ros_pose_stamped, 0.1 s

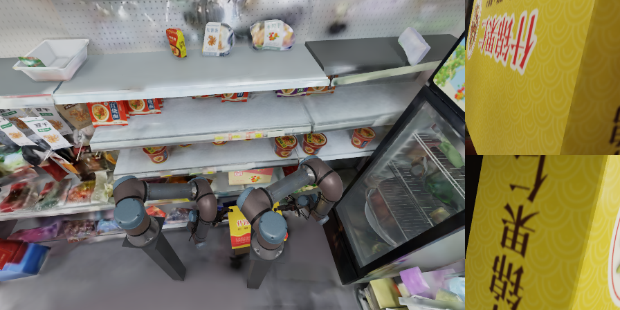R 427 -438 -740, -6 78 -63, -35 57 74, 87. L 357 -85 -733, 35 -81 -48, -29 39 -87, 87. Camera -369 -174 851, 64 6 -77, 10 -100 0
right_pose: {position: {x: 0.4269, y: -0.4384, z: -0.7403}, orientation: {x: -0.174, y: 0.885, z: 0.429, w: 0.050}}
right_gripper: {position: 0.0872}
left_pose: {position: {x: 0.3571, y: -0.0853, z: -0.7328}, orientation: {x: -0.220, y: 0.831, z: -0.506, w: 0.077}}
left_gripper: {position: 0.0874}

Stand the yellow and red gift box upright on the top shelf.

right_pose: {position: {x: 0.4253, y: -0.4333, z: -0.7401}, orientation: {x: -0.173, y: 0.884, z: 0.430, w: 0.050}}
right_gripper: {position: 0.0870}
left_pose: {position: {x: 0.3575, y: -0.0904, z: -0.7337}, orientation: {x: -0.219, y: 0.831, z: -0.505, w: 0.076}}
